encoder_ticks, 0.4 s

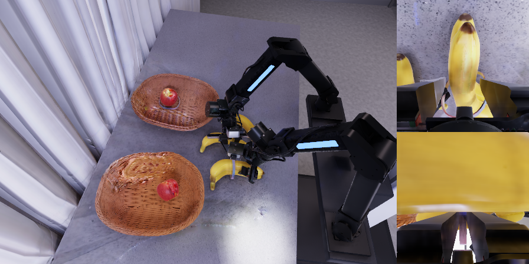R joints 16 134 74 -17 -63 -76, 354 14 46, -15 89 -42, -98 -17 -2, 9. L joints -38 104 51 -15 -11 -29, 309 57 58, 41 -6 -91, 11 99 -1, 54. Camera 407 532 958, 7 -55 -83, -99 -13 0
2228,3572,2894,1859,1330,1181,9,1611,3230,2624,1878,1920,1715,54

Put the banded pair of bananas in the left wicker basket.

2228,3572,2894,1859,1330,1181,0,1609,3246,2620,1891,1916,1711,55
